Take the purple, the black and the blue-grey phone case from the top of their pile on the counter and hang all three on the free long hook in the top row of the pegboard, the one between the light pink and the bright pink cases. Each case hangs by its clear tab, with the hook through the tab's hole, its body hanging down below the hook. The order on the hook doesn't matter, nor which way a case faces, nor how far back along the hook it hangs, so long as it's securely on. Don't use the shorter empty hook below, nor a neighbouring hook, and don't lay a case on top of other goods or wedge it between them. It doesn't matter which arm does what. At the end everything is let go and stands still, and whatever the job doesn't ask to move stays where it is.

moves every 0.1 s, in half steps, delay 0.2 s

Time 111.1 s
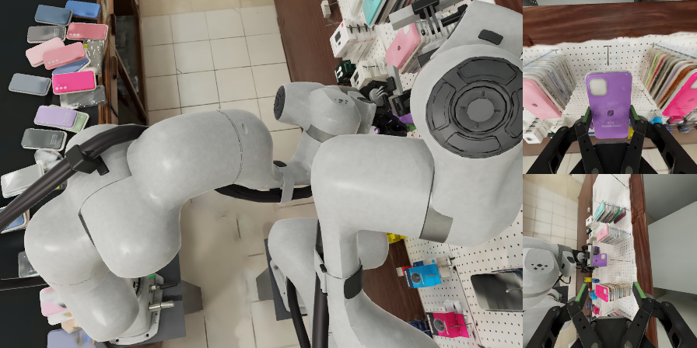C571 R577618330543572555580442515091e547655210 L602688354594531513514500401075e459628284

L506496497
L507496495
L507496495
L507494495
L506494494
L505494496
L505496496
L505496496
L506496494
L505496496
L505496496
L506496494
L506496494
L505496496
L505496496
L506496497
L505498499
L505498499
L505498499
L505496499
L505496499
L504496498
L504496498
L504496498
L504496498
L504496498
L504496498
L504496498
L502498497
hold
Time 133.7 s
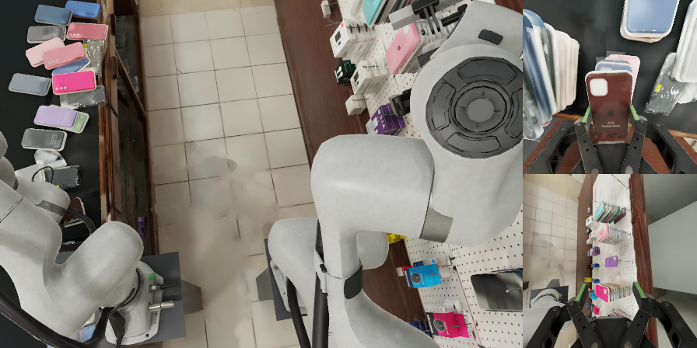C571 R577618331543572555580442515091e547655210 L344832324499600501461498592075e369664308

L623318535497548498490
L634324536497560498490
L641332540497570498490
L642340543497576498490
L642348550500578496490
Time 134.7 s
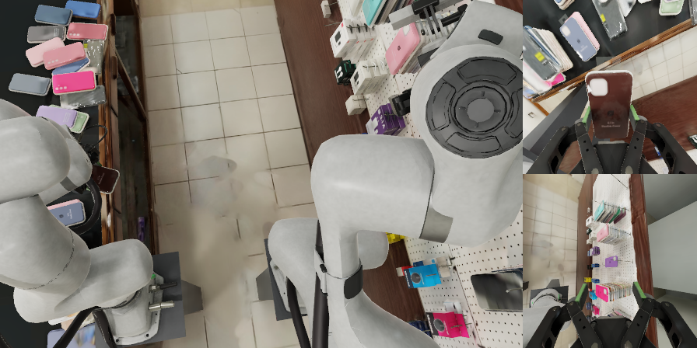C571 R577618331543572555580442515091e547655210 L392780344505600500535498594075e414622287

L645376561518574469490
L649378566520574465490
L652380569525574466490
L655380571527572465490
L659382569529572466490
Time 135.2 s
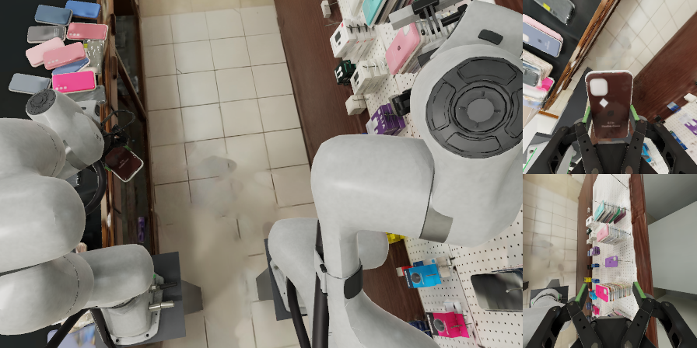C571 R577618331543572555580442515091e547655210 L416761353522598503570483569075e423617269

L661382566532570465490
L665382563534570465490
L667380560536570466490
L668380553539568465490
L671380548541566466490e487500490
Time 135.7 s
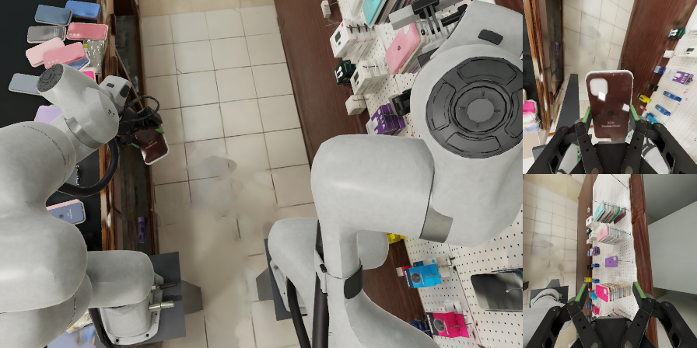C571 R577618331543572555580442515091e547655210 L443742362540591506586460530075e425616260

L672382542545564466490e484500491
L673382536546564464490
L672382526548562465490
L671382520550560466490
L672382514554558467490
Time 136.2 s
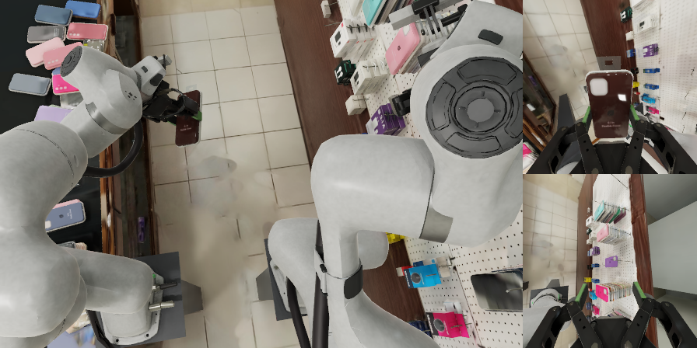C571 R577618331543572555580442515091e547655210 L473724366558581509581444484075e423617256

L673384508556556468490
L676386503559554467490
L676390500560550468490
L677394498564546470490
L678398497565542471490
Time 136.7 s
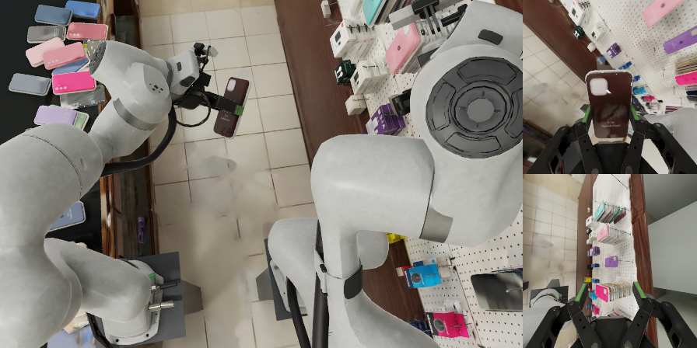C571 R577618331543572555580442515091e547655210 L502707365575566510557444441075e422617254

L681404492567540472490
L682410490567538472490
L686420490569534473490
L691426490569530473490
L701438492564524477490
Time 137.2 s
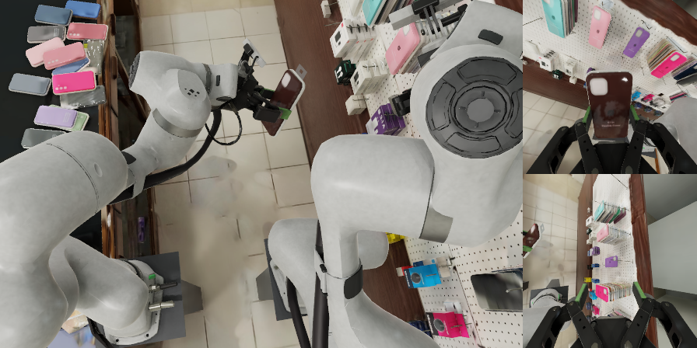C571 R577618331543572555580442515091e547655210 L532690358587547512530467410075e424617256

L709446490558520480490
L711462495543514486490
L708476500530510488490
L693496510517504491490
L681510519508500493490
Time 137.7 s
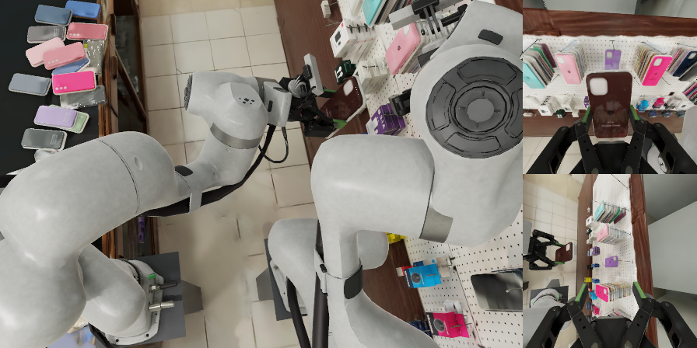C571 R577618331543572555580442515091e547655210 L564681350593534512514496401075e433617264

L660520528506498494490
L644524530503496495490
L622522534501496494490
L604520532500496496490
L585514529500496496490
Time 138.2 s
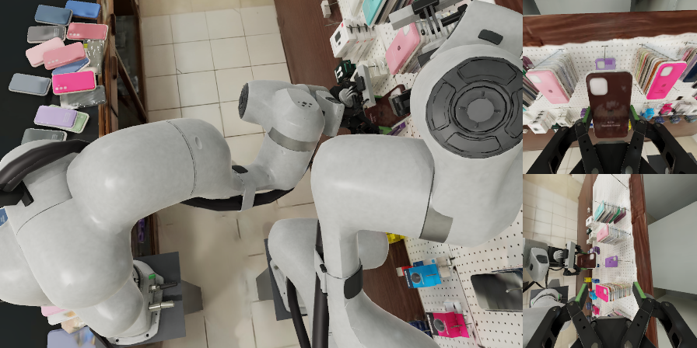C571 R577618331543572555580442515091e547655210 L587684350594533512512500401075e446621275

L571510525500496496490
L560506521500496496490
L553506517502496497490
L547504515
L545504514
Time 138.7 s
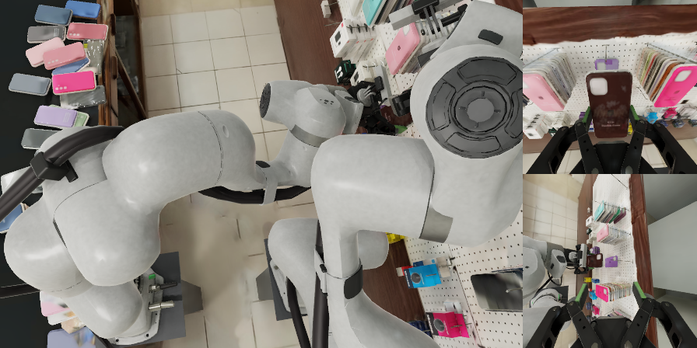C571 R577618331543572555580442515091e547655210 L595686352594532512513499401075e453624281

L541504512
L540504511
L535504511
L535504511
L532504509
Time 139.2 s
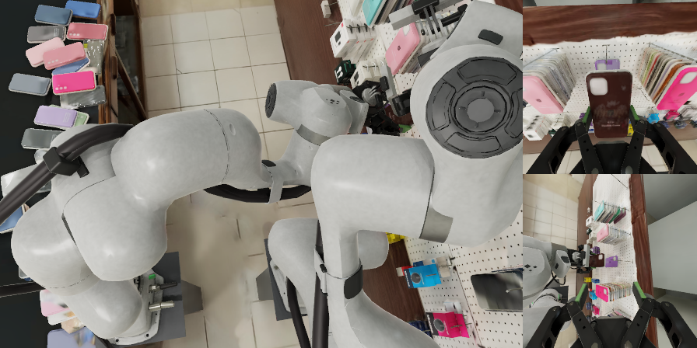C571 R577618331543572555580442515091e547655210 L597687353594532512513500401075e455625283

L532502509
L530502508
L530502508
L527502509
L527502509
L527502509
L527502509
L529502510
L529504510
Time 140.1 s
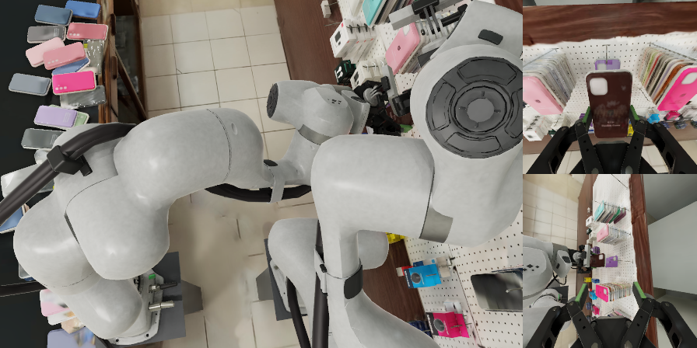C571 R577618331543572555580442515091e547655210 L598687353594532512513500401075e455626283

L524504510
L520502509
L517500510
L516498509
L513498505
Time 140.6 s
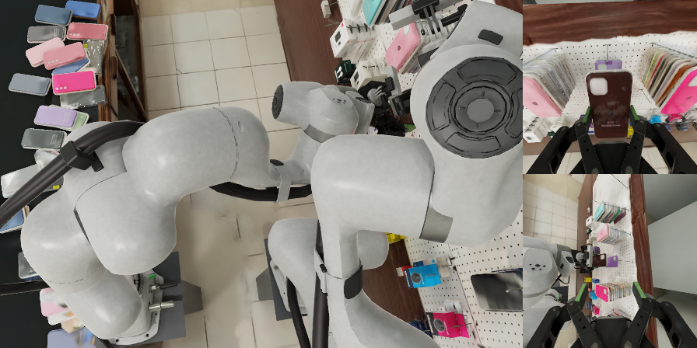C571 R577618331543572555580442515091e547655210 L601688354594532513514500401075e457627285

L511498504
L510498503
L508498502
L508498502
L508500502
L508500502
L508498502
L508498502
L508498502
L508498502
L508498502
L508498502
L505498503
L505500503
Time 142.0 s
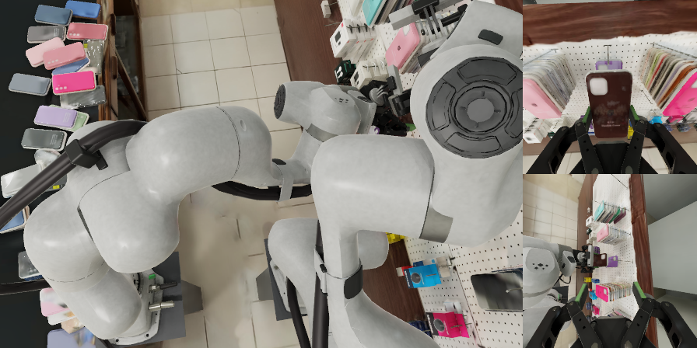C571 R577618331543572555580442515091e547655210 L602688355594531513514500401075e458628285

hold
hold
hold
hold
hold
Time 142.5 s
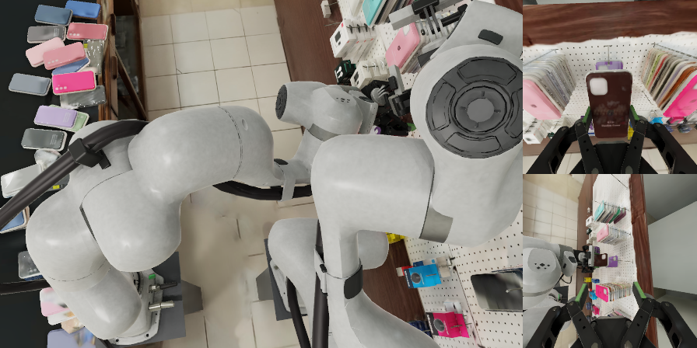C571 R577618331543572555580442515091e547655210 L603688355594531513514500401075e459628286

L500500500
L503500499
L505502499
L507502500
L506504501
L508504502
L510506503
L511508504
L512508503
L514510504
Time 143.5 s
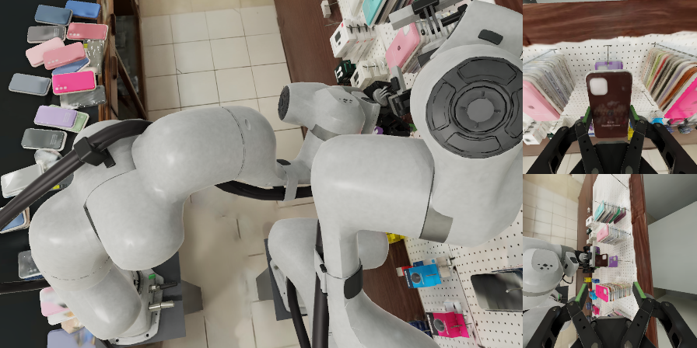C571 R577618331543572555580442515091e547655210 L604689355594531513514500401075e460629286

L514510504
L514510504
L516506505
L516502505
L513500505
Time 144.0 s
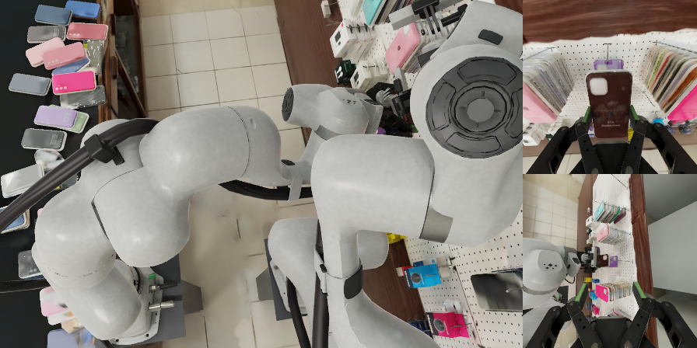C571 R577618331543572555580442515091e547655210 L607691355594531513514500401075e462631288

L509500505
L504500505
hold
hold
hold
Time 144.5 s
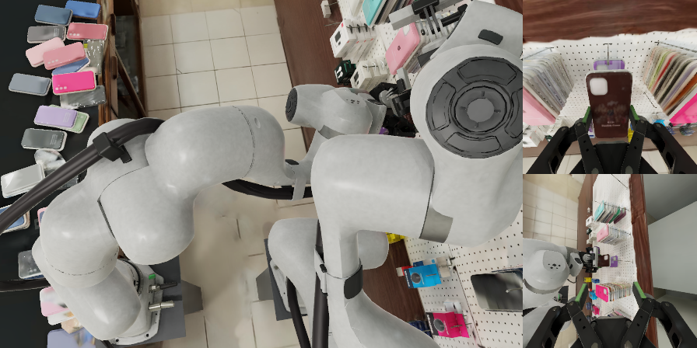C571 R577618331543572555580442515091e547655210 L608691355594531514514500401075e463632289

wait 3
L506502501500500496490
L515502502501500494490
L529502503501500487490
L541500505502502480490
L553500505502502476490
L558498508503502474490
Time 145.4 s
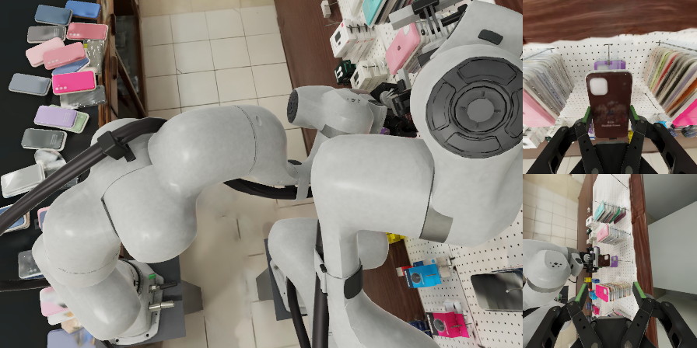C571 R577618331543572555580442515091e547655210 L610691356595528514515500401075e465633290

L558498511503502474490
L558496511503500474490
L551496511502500476490
L545494510503500479490
L530494508502500485490
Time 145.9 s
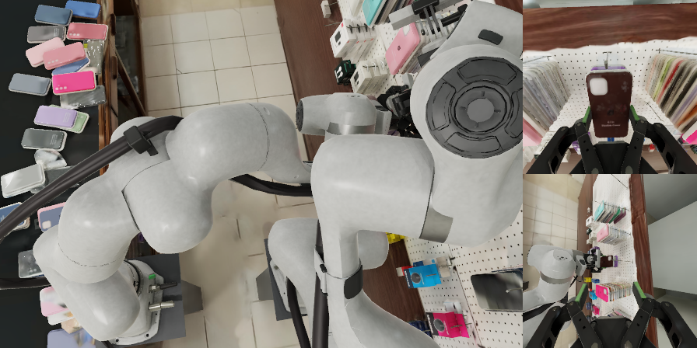C571 R577618331543572555580442515091e547655210 L620692357598515514514500401075e470638293

L518494508502500489490
L510494506500500493515
L505494503500500493515e509502489
L503494502499500495515e508500486
L504492500499500495511
